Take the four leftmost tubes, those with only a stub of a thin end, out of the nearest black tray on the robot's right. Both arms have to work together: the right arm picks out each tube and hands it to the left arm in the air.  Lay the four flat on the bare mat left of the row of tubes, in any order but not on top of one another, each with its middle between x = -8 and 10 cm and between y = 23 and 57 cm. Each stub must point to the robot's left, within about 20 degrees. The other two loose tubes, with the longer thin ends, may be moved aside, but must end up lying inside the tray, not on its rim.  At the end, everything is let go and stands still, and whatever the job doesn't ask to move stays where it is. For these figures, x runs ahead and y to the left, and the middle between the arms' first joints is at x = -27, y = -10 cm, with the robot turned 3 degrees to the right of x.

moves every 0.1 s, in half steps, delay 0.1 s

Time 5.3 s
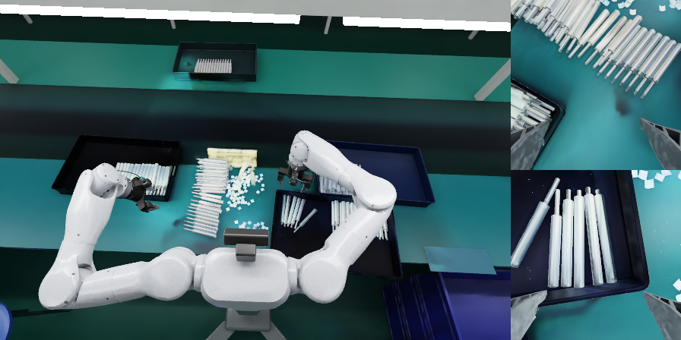C559 R543755379494598480405500531082e593678332 L404744361538591518544500410083e377696274

hold
R494506498500496502460
R492514497500494502460
R487530491500488504460
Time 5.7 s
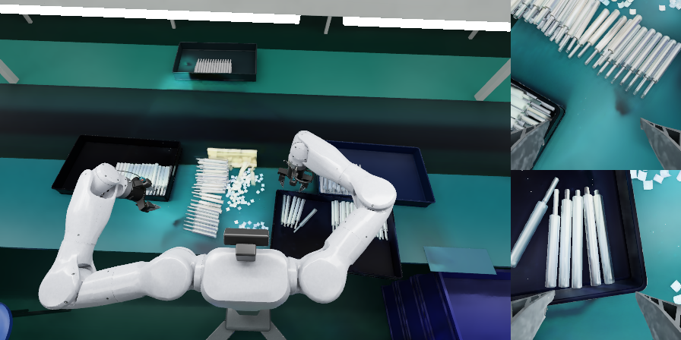C559 R543756379493598480405499530059e592677332 L404744361538591518544500410083e377696274

R481542487500482508473e490490507
R479548483500482508485e490490507
R485544487502482504495
R485532489500486504500
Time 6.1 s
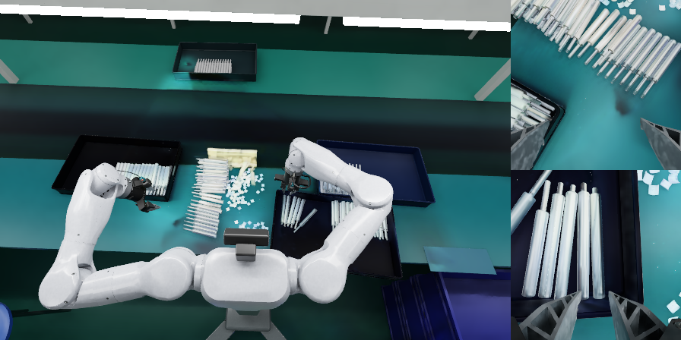C559 R539764377490598481402494518023e591677333 L404744361538591518544500410083e377696274

R489524489498492502500
R494512496
R498504498
hold
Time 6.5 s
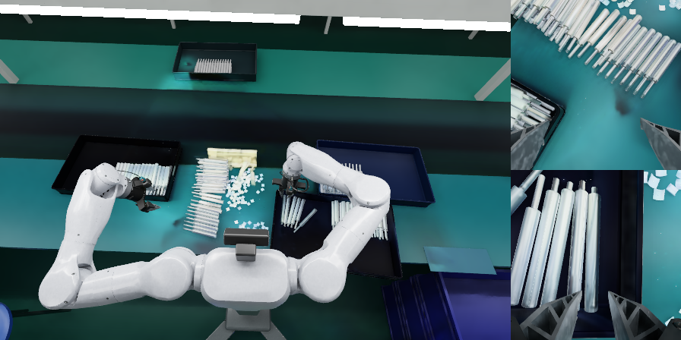C559 R537768376490597480401492514022e591679334 L404744361538591518544500410083e377696274

hold
R500508502
R500514502502500502500
R500528504
R502538504500500504500
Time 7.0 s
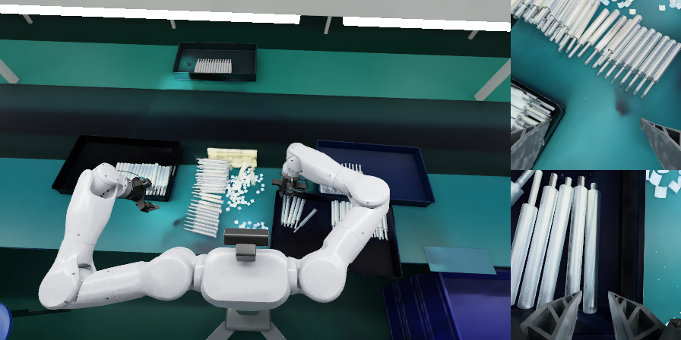C559 R537770376489597481401492513022e591681334 L404744361538591518544500410083e377696274

R502538502
R502534502
R500526502
R500522500
